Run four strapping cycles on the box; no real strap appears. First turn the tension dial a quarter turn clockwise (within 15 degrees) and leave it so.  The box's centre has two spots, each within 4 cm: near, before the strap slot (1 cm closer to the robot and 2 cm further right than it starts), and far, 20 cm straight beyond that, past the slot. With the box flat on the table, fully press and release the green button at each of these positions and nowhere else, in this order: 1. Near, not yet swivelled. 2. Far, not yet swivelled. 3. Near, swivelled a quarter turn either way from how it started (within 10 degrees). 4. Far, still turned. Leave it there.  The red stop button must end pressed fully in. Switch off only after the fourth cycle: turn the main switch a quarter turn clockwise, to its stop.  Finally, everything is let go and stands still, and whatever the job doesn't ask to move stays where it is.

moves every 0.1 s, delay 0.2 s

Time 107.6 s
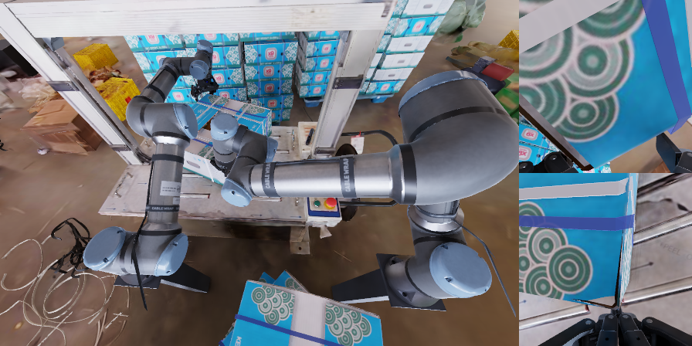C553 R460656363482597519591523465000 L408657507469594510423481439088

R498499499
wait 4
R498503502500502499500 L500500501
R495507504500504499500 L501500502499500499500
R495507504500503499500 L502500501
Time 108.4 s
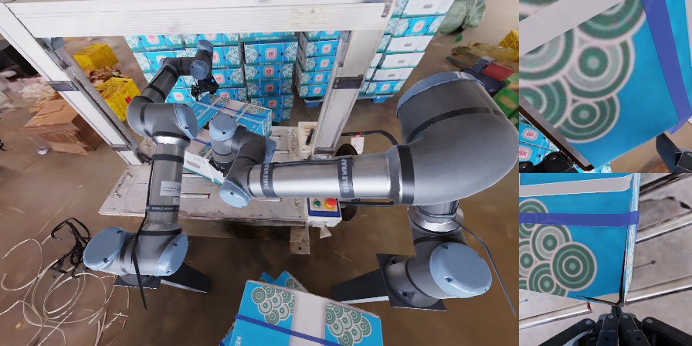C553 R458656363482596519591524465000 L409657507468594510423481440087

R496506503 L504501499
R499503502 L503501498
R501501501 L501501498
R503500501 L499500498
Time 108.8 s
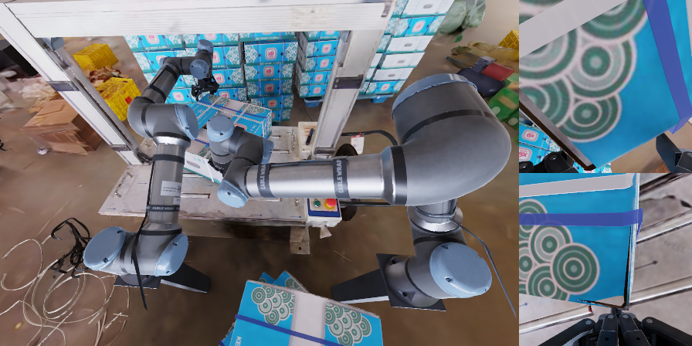C553 R457658364483597520590523463000 L409657507469595510423481440087

R504499501 L498498498
R505499501 L497496499
R505498502500499500500 L495496499500499500500
R506497502 L494496498
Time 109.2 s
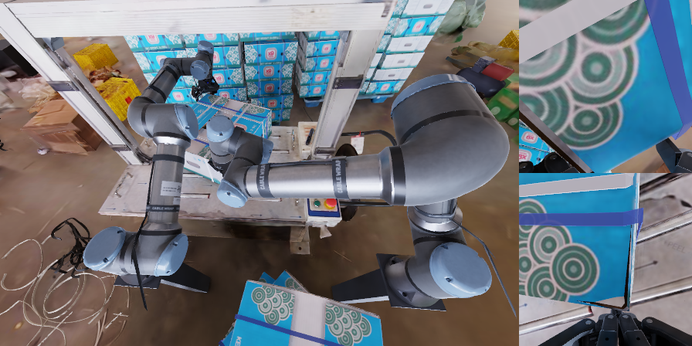C553 R458658364484597520590523463000 L409659507469595509422480440087

R506497502500498499500 L493495498500498499500
R506497502 L492495498
R506497502 L491495498
R507497502499498499500 L490495498500497499500
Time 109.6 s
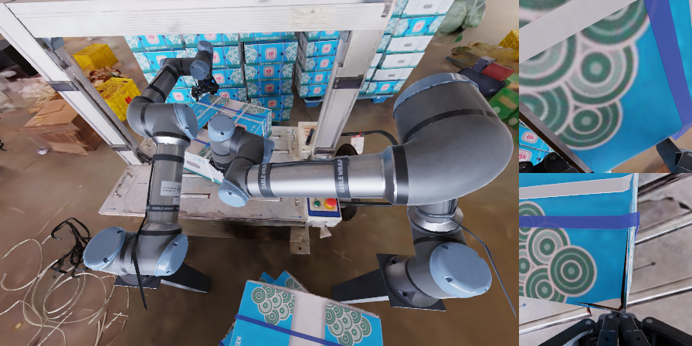C553 R458657364484597520590523464000 L409659507469595509423481440088

R507497503 L490495498
R508497503499498498500 L489496497499497499500
R508497504 L489496497499497499500
R508497504500498498500 L488496497499497499500
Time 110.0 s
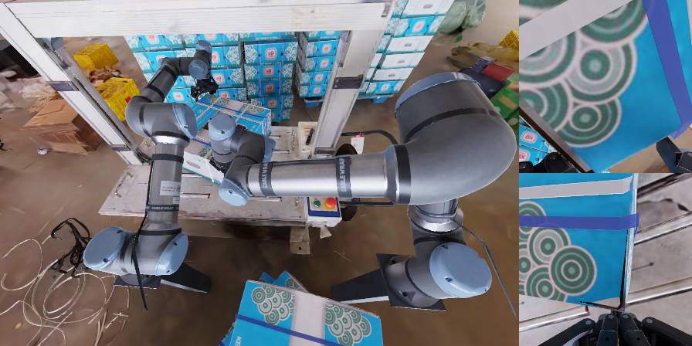C553 R459657364484597519591522465000 L408658506470595508423481439088

R508497504 L488496497499497499500
R509497505500498498500 L488496497499497498500
R509497505 L488496496499497498500
R510497505499498498500 L488495496499497498500
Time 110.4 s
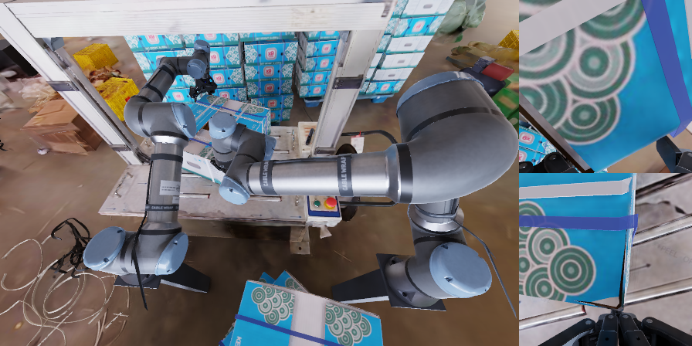C553 R461656364485597518592520467000 L406658506471596507424482437088

R510497505499497498500 L488495496499497498500
R510497505499497498500 L488495496499497498500
R510497505499497498500 L487495495500497498500
R510497505499497498500 L487495495500496498500
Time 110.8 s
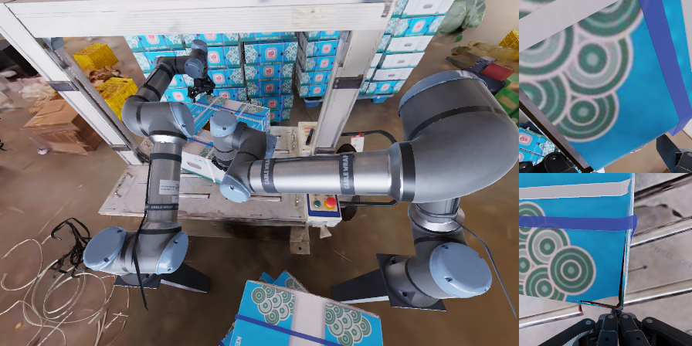C553 R462656364486598517593519468000 L405658505473596505425483436088

R511496505500497498500 L487496495500496498500
R511496506500497498500 L487496495499496499500
R511496506500497497500 L487496495499496499500
R512496506500497497500 L486495494499496499500
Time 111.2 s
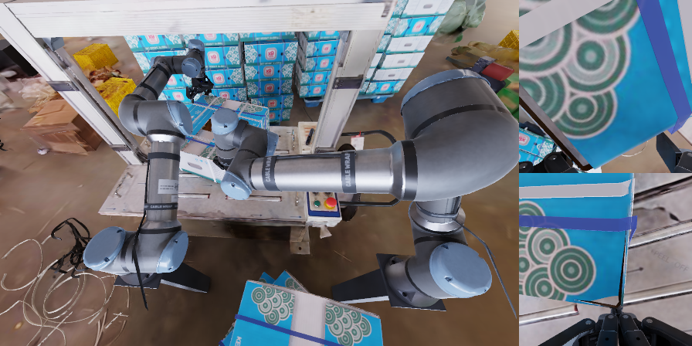C553 R464656365487598516594517471000 L402658504475597504427484434088

R512496506499497497500 L486495494499496498500
R512496506499497498500 L485495494499496498500
R512496507499497498500 L485496493499496498500
R512496507500497498500 L486496493499496498500
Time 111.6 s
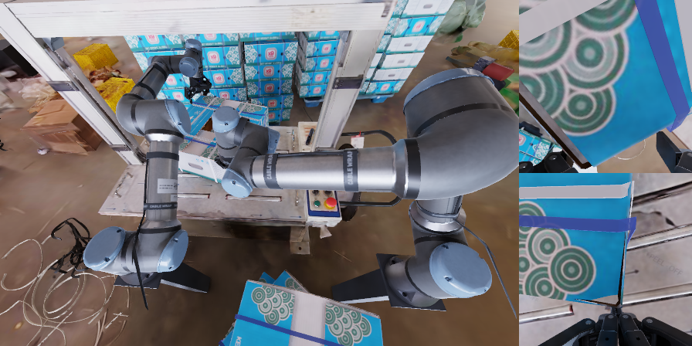C553 R466655365489598515595514474000 L400658503476597503429484432088

R512496507500497498500 L486496493500496498500
R512496507500497498500 L486496492500495498500
R513496507500497498500 L487496492500495498500
R513496507500496498500 L487495492499495498500
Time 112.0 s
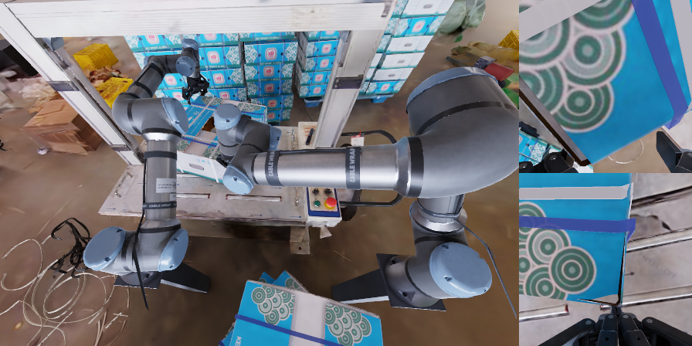C553 R468654366490599514596513476000 L398658501478597502430485430088

R512496507500496498500 L487495492499496498500
R510497506500497498500 L489496494499497499500
R510497506500498498500 L490496494500497499500
R509497506500498498500 L491496494500497499500
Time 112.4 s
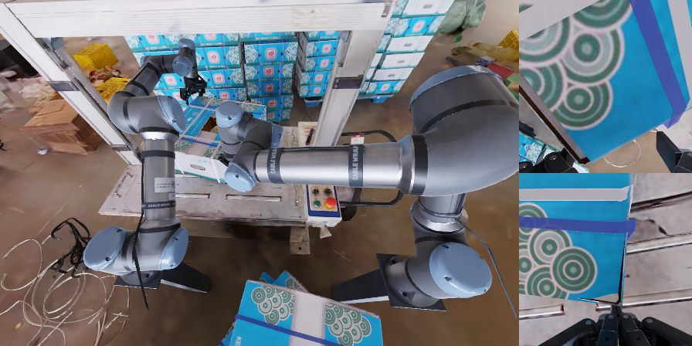C553 R470654366491599513597511479000 L395657500479598500432486428088

R508497506 L491496495500497499500
R508497506500498499500 L491496495500497499500
R507497506 L491496495499497499500
R507497506500498499500 L491496495
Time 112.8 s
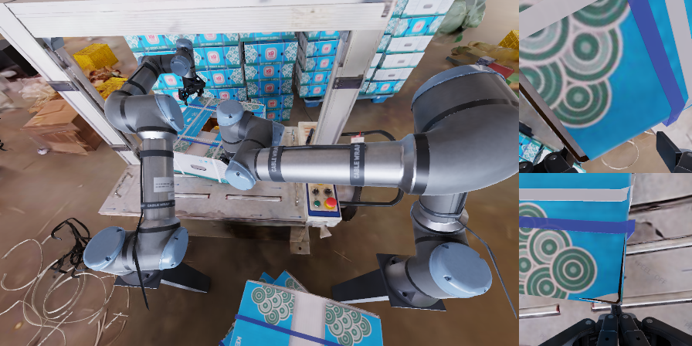C553 R472653367493599513598509482000 L394657499480598500434487426088

R507497506 L492496495499498499500
R507497506 L492496495
R506497506500499499500 L493497495500498499500
R506497506 L493497495
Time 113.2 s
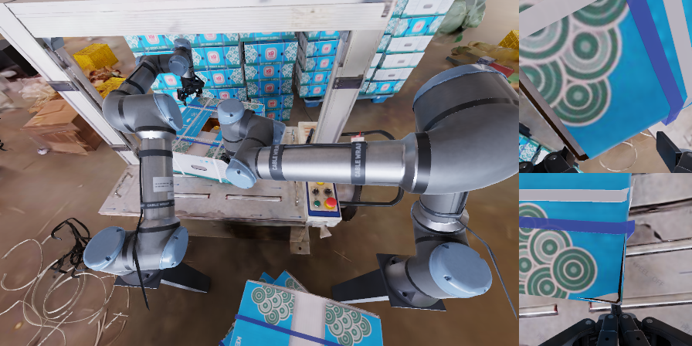C553 R473653368493599512598509483000 L392657498481598499435487425088

R506497506500499499500 L494497496
R506497506 L494497496500498500500
R505497505500499499500 L494497496
R505497505 L494497496
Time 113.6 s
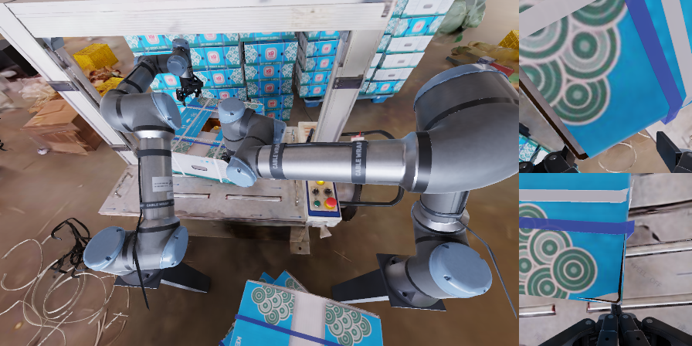C553 R474653368494599512598508484000 L391657497482598499436487424088

R505497505501499499500 L494497496500498500500
R505497506 L494497496
R505497506501499499500 L494497496
R505497506 L494497496500498500500
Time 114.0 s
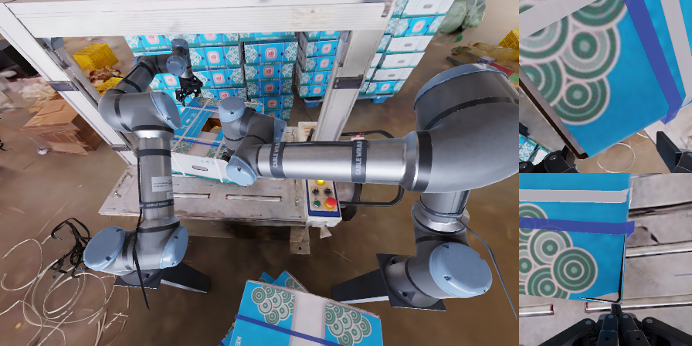C553 R474652368495599511599507485000 L391657497482598499436487424088

R505497506500499499500 L494497496
R505497505 L495497497
R504498505 L496497497
R503498504 L496497498
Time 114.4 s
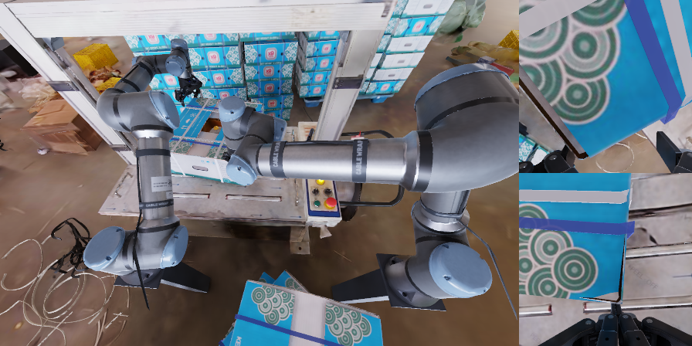C553 R475652369495599511599506486000 L390657496482598499437488423088

R503498504 L497497498
R503498504 L497497498
R502498504 L497497498
R502499504 L497497499
R502498504 L497497499
R502498504 L497497499
R502498504 L497497499
R502499504 L497497499
R502499504 L498497499
R502499504 L498497499
R501499500 L498497501
R500499496501502501500 L498497504500501500500
R497504496 L500500503
R495510497 L503505502
